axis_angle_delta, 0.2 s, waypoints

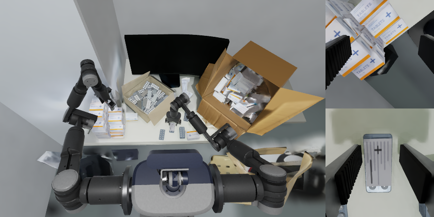R 483 -47 26, 13 -3 -99, -14 -99 1, 42. L 458 335 339, 0 0 -100, -63 -78 0, 69. Camera -93 34 1283, 49 -1 -87, -2 -100 0

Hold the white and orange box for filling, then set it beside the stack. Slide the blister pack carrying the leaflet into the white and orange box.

right position: -0.9 -2.0 4.2; rotation: 0.03 -0.13 0.99 23.1; gripper: 4.3
left position: -2.1 -10.1 -5.2; rotation: -0.02 -0.02 1.00 4.5; gripper: 6.1
